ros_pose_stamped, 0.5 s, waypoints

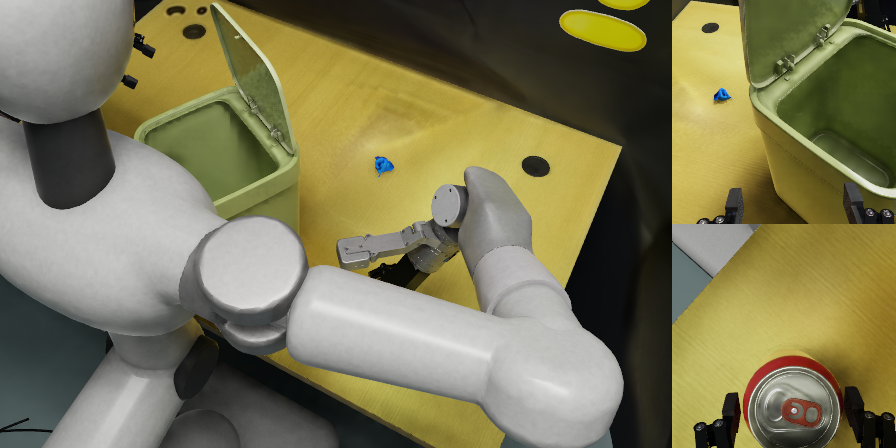R 230 -270 104, -32 32 -89, 71 70 0, 71. L 308 225 343, 25 -83 -50, -96 -29 0, 68. Camera -247 -454 1049, 51 28 -82, 49 -87 0
right_pose: {position: {x: 0.2299, y: -0.2699, z: 0.1040}, orientation: {x: -0.375, y: -0.897, z: -0.090, w: 0.216}}
right_gripper: {position: 0.0706}
left_pose: {position: {x: 0.3077, y: 0.2247, z: 0.3428}, orientation: {x: 0.696, y: -0.513, z: 0.404, w: 0.299}}
left_gripper: {position: 0.0683}

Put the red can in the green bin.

right_pose: {position: {x: 0.2276, y: -0.2684, z: 0.0982}, orientation: {x: -0.373, y: -0.897, z: -0.092, w: 0.219}}
right_gripper: {position: 0.0565}
left_pose: {position: {x: 0.3076, y: 0.2248, z: 0.3427}, orientation: {x: 0.696, y: -0.513, z: 0.404, w: 0.299}}
left_gripper: {position: 0.0706}
